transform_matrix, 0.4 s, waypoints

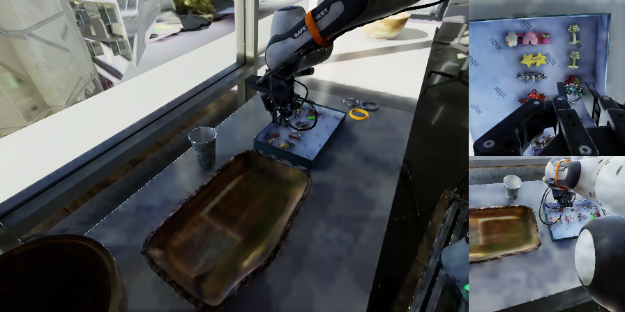R 618 -55 88, 1 0 -100, 100 8 1, 24. Camera 203 568 574, 54 -53 -66, -72 -69 -4
matrix: -0.077 0.997 0.008 0.618 0.997 0.077 -0.002 -0.055 -0.003 0.008 -1.000 0.088; gripper: 0.024

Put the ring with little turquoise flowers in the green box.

matrix: -0.142 0.990 -0.003 0.631 0.990 0.142 -0.003 -0.089 -0.002 -0.003 -1.000 0.078; gripper: 0.000
